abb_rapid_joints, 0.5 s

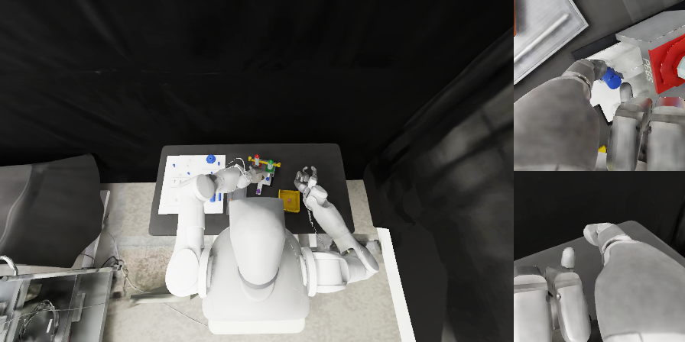R joints 13 -50 69 110 85 -22 31, 494 -290 198, 96 -28 4, -24 -73 65, 24, tips -40 -79 197, -38 -108 196, -19 -77 100, 0 -79 94, 19 -84 81. L joints 99 -6 -55 66 -131 -16 -6, 504 12 57, 52 11 -85, 20 -98 0, 28, tips -43 80 196, -42 116 197, -17 76 101, 2 78 95, 22 81 85. Camera 48 -4 1268, 37 0 -93, -1 -100 -1
T_ROB_R: MoveAbsJ [13.0,-49.8,68.7,109.7,85.4,-22.1,30.6], vmax, fine, tool0;
T_ROB_R: g_MoveTo 24.4;
T_ROB_R: Set_thumb [-40.0,-78.6,197.1];
T_ROB_R: Set_index [-37.5,-108.3,195.5];
T_ROB_R: Set_middle [-18.9,-76.7,99.8];
T_ROB_R: Set_ring [-0.3,-79.1,93.8];
T_ROB_R: Set_little [19.3,-84.2,81.3];
T_ROB_L: MoveAbsJ [98.8,-5.9,-55.1,66.3,-131.3,-16.2,-6.3], vmax, fine, tool0;
T_ROB_L: g_MoveTo 28.0;
T_ROB_L: Set_thumb [-43.0,80.3,195.7];
T_ROB_L: Set_index [-41.6,116.4,197.2];
T_ROB_L: Set_middle [-16.5,76.2,101.3];
T_ROB_L: Set_ring [1.9,78.1,94.8];
T_ROB_L: Set_little [21.6,80.9,84.9];

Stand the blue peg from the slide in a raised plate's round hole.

T_ROB_R: g_MoveTo 26.4;
T_ROB_R: Set_thumb [-39.7,-79.5,196.8];
T_ROB_R: Set_index [-37.4,-107.9,195.4];
T_ROB_R: Set_ring [-0.2,-79.0,93.9];
T_ROB_L: MoveAbsJ [98.2,-5.6,-55.2,65.6,-131.4,-16.5,-6.3], vmax, fine, tool0;
T_ROB_L: g_MoveTo 0.0;
T_ROB_L: Set_thumb [-38.5,88.3,191.5];
T_ROB_L: Set_index [-38.4,107.7,193.7];
